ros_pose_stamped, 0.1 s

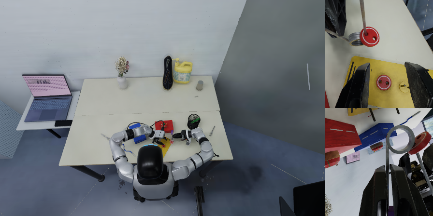R 276 -137 95, 8 92 -38, -91 22 34, 2. L 239 -67 98, -25 -70 -67, -94 35 -1, 36. Camera -195 -49 1213, 54 -1 -84, -5 -100 -1
right_pose: {position: {x: 0.2763, y: -0.1370, z: 0.0950}, orientation: {x: -0.437, y: 0.706, z: 0.447, w: 0.332}}
right_gripper: {position: 0.0023}
left_pose: {position: {x: 0.2392, y: -0.0666, z: 0.0978}, orientation: {x: 0.521, y: -0.750, z: 0.237, w: 0.332}}
left_gripper: {position: 0.0357}

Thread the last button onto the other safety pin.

right_pose: {position: {x: 0.2762, y: -0.1370, z: 0.0949}, orientation: {x: -0.437, y: 0.706, z: 0.448, w: 0.331}}
right_gripper: {position: 0.0000}
left_pose: {position: {x: 0.2432, y: -0.0626, z: 0.0821}, orientation: {x: 0.498, y: -0.770, z: 0.218, w: 0.333}}
left_gripper: {position: 0.0358}
